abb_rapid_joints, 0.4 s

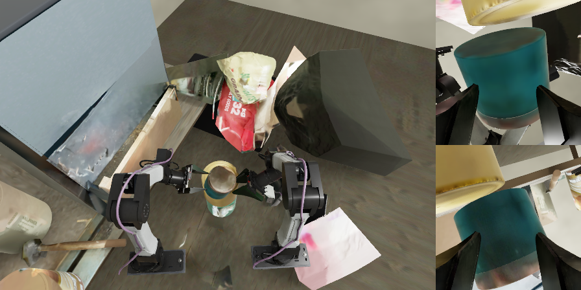R joints -1 108 56 -53 -47 97, 262 -86 443, -17 73 -66, -93 10 36, 59. L joints -5 105 50 -25 54 -85, 287 47 457, 4 -82 -57, 96 -13 25, 62. Camera -100 -9 1383, 52 -1 -86, -4 -100 -2
T_ROB_R: MoveAbsJ [-1.0,108.2,55.8,-53.3,-47.1,97.3], vmax, fine, tool0;
T_ROB_R: g_MoveTo 59.0;
T_ROB_L: MoveAbsJ [-4.7,104.9,50.0,-24.5,54.3,-85.0], vmax, fine, tool0;
T_ROB_L: g_MoveTo 61.9;

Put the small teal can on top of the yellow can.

T_ROB_R: MoveAbsJ [1.5,115.9,69.0,-57.1,-50.4,95.5], vmax, fine, tool0;
T_ROB_R: g_MoveTo 58.5;
T_ROB_L: MoveAbsJ [-7.5,111.8,61.6,-24.9,52.4,-88.9], vmax, fine, tool0;
T_ROB_L: g_MoveTo 60.6;
